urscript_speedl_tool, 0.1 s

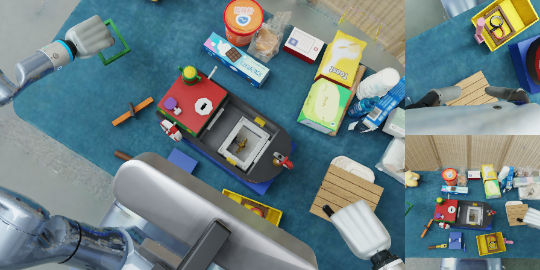R 311 844 -65, -14 99 -10, -56 0 83, 35, tips -15 100 119, -28 131 136, -31 81 85, -49 78 81, -63 79 64. L -291 920 398, -12 99 -1, 84 10 53, 8, tips 14 102 111, 35 115 131, 29 80 71, 47 78 67, 63 84 55. Camera 1083, 0 99 17, 100 0 0

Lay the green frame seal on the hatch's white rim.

speedl(in_tool([0.000, 0.000, 0.000, 0.00, 0.00, 0.00]), a=5) # right
rq_move(144) # right
set_thumb([0.000, 0.000, 0.000]) # right
set_index([0.000, 0.000, 0.000]) # right
set_middle([0.000, 0.000, 0.000]) # right
set_ring([0.000, 0.000, 0.000]) # right
set_little([0.000, 0.000, 0.000]) # right
speedl(in_tool([-0.098, 0.043, -0.203, -0.05, 0.03, 0.53]), a=5) # left
rq_move(255) # left
set_thumb([0.000, 0.000, 0.000]) # left
set_index([0.000, 0.000, 0.000]) # left
set_middle([0.000, 0.000, 0.000]) # left
set_ring([0.000, 0.000, 0.000]) # left
set_little([0.000, 0.000, 0.000]) # left
